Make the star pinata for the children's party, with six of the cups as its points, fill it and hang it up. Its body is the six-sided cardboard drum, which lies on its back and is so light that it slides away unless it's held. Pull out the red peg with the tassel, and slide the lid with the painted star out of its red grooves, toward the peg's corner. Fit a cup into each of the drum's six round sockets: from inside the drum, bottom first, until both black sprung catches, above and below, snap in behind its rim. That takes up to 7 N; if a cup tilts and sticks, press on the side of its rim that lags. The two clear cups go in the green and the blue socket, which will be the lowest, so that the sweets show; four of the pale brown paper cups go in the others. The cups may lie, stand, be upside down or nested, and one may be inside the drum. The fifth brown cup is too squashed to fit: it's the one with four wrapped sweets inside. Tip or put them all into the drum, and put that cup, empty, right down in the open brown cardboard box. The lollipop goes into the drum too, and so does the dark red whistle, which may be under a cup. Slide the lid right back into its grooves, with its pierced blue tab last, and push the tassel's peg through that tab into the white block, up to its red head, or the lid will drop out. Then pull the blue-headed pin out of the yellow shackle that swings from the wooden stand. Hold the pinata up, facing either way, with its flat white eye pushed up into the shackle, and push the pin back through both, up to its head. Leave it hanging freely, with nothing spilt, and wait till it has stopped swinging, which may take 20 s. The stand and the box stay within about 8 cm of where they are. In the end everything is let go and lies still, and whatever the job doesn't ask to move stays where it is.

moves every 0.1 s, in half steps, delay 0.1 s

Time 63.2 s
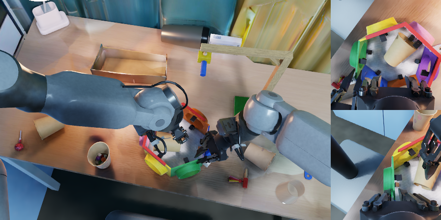C566 R528749320455588486469499595012e615646264 L517741340524597511453501588058e426619317

L486508503497534507507e541454500
L493506503497534505509e553448500
L487506509497534507506
L485508507497532507500
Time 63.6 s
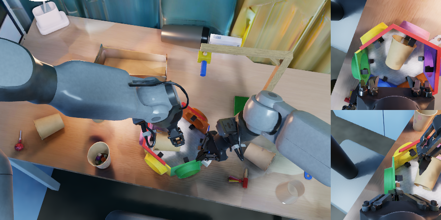C566 R528749320455588486469499595004e615646264 L516743339522598502478503598068e433612318

L491508504497534507500
L493508503497534505500e538486499
R502500498 L493510505499534504500
L489528508499522504500
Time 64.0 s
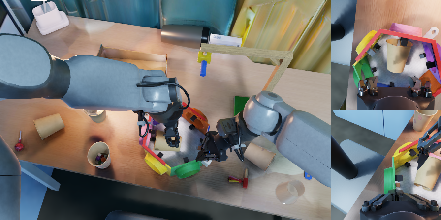C566 R528749320455588486469499595004e615646264 L514745338518598494504505600070e439610318

L495546505498512502500
L494556501e500554508
L496554499e491558508
L500548500
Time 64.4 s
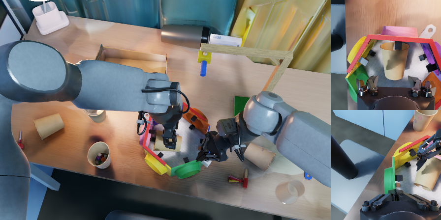C566 R528749320455588486469499595004e615646264 L513754339516598492513506599070e443616319

L502544502
L502542502
L500542500e496546501
L496526501500500502460e490532502
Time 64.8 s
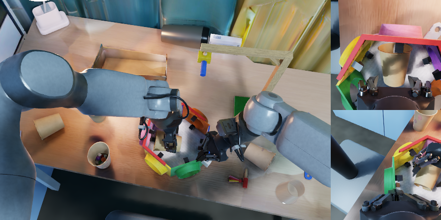C566 R528749320455588486469499595004e615646264 L514763339516598492513506599070e444624319

L500508500500498500460
L503498504500498500460
L498500502500500500460
L498500500500500500460
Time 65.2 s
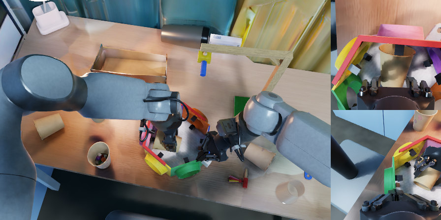C566 R528749320455588486469499595004e615646264 L514765339516598492513506599056e443627320

L500500498500500500460
L505494505500484500490
L511490512500468500490
L514492509502464500490
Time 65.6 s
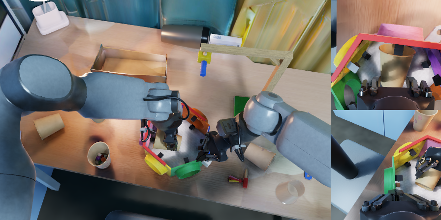C566 R528749320455588486469499595004e615646264 L514764340516599494504505600056e442628320

L517496505502464500490
L518496500500464498490
L518496499500464498490
L520498496500464498490e510502500
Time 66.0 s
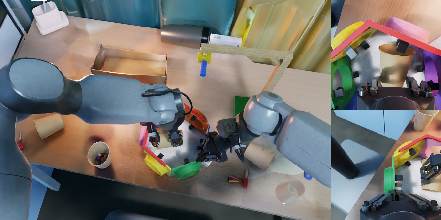C566 R529749319455588486469500595004e615646264 L516764344516599502476502597056e439632319

L514500499500464500490e518494500
L505500507502466502490
L508498509502466502490
L511500504500464500490
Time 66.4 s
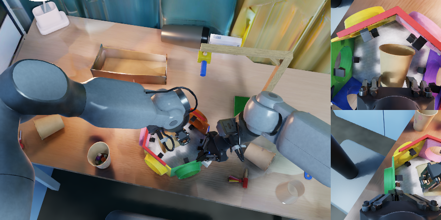C566 R528749319455588486469499595004e615646264 L518763345515599507451501587056e440633319

L513500504500464500490e516504501
L512500508502464500490e520502500
L509500513504464501490
L504504509502478500490
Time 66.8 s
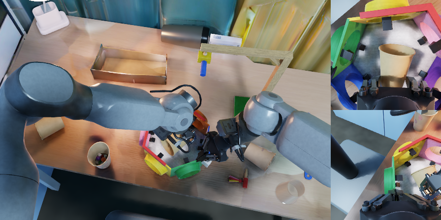C566 R528749320455588486469499595004e615646264 L520763346512599512429500571056e442635319

L506510499
L500506500500500500514
L500502500500500500510
L500500500500500500508
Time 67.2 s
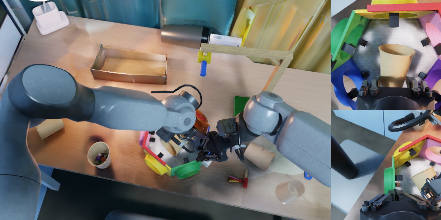C566 R528749320455588486469499595004e615646264 L521764347511599513425500566060e443637319

hold
hold
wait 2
L490500490502500498507
L482500479505500495507
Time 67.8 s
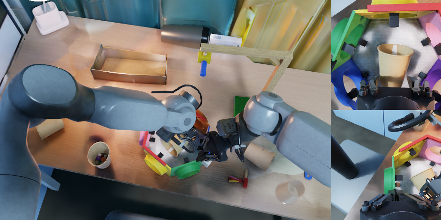C566 R528749320455588486469499595004e615646264 L521764347512598513425500566066e442637319

L474502472505500495505
L481500473505502495500
L484498479
L491498485
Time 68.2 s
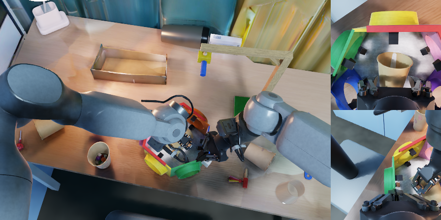C566 R528749320455588486469499595004e615646264 L517764343515597517425500566072e436636319

L494498491502500498505e479512496
L493498493504500497505e475514495
L493502487
L497500486502500498500
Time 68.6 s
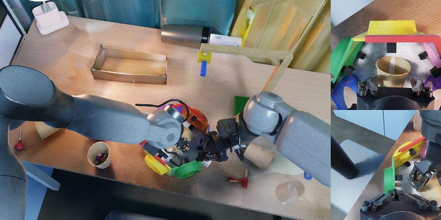C566 R528749320455588486469499595004e615646264 L515764341516597519425500566076e432637318

L494498491
L491500487502500498500
L494500491
L495502493
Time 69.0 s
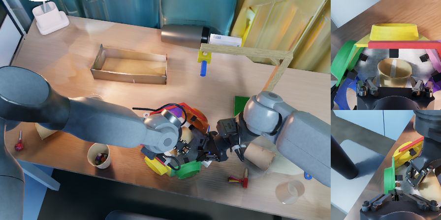C566 R528749320455588486469499595004e615646264 L514764340518596520425500566076e430637318

hold
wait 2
L498502498500512500500
L496502499500522500500
L492500502500512502460
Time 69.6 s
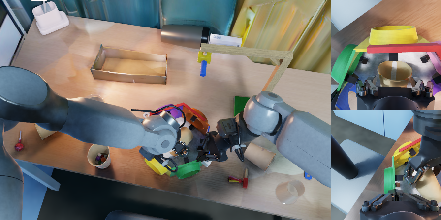C566 R528749320455588486469499595004e615646264 L514764339520596519429500571076e430637318

L496496503500502500460
L500498502500500500460
L500498502500500500460
L500498502500500500460
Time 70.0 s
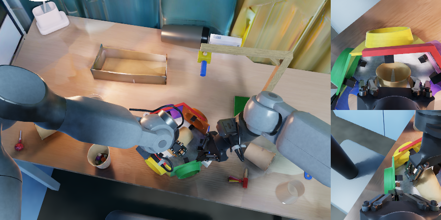C566 R528749320455588486469499595004e615646264 L513764339520596518431500573069e429636318

L505490505505496495490
L508482511510490490490
L511480506512488488490
L513482502512488488490
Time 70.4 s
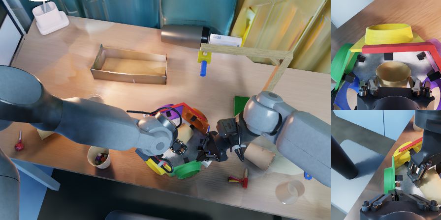C566 R528749320455588486469499595004e615646264 L514762341523594525428499569069e427637318

L521490512505494493490
L529496525
L537496542
L534500540
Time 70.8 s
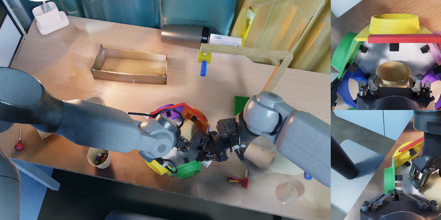C566 R528749320455588486469499595004e615646264 L519761344526592529426500567069e428638318

L532500541
L532498541
L533498543
L532498541
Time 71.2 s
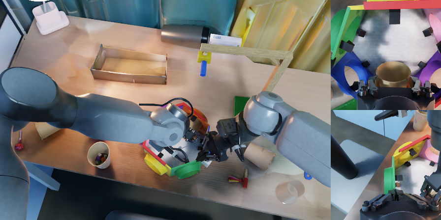C566 R528749320455588486469499595004e615646264 L525761351526592529426500567069e434639318

L519498525500500500514e512516498
L506498511500500500508e498512498
L501500504500498500506
L501498504
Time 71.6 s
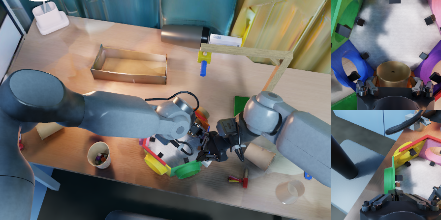C566 R528749320455588486469499595004e615646264 L528761355526592529426500567076e437641318

hold
hold
L487478484500500500508
L469456465498500500508
L460474451493500503505
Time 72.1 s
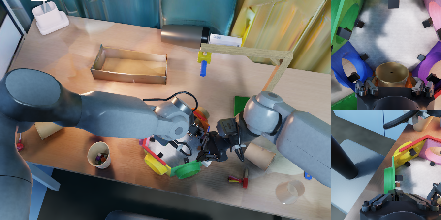C566 R528749320455588486469499595004e615646264 L526758353525593529425500566081e435640318

L461504445487502509500
L474512460491502508500
L492526489498500502463
L502542502500500500463
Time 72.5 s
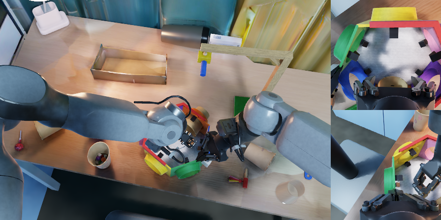C566 R528749320455588486469499595004e615646264 L520758345521595524425500566079e431638318

L503552507498500502471
L510544518500500502489
L520522531
L525508536e522522498
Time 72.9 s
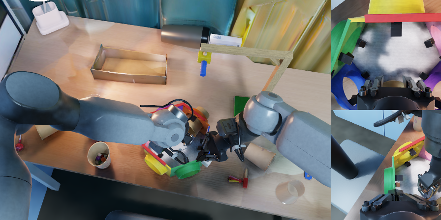C566 R528749320455588486469499595004e615646264 L522766347521595523426500567045e435643318

L530500541e522520498
L532500539
L525498532
L518498527
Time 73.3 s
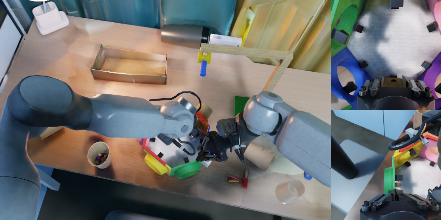C566 R528749320455588486469499595004e615646264 L527767354521595523426500567045e440646318

L509500517
L503498507
L500484502
L500470502
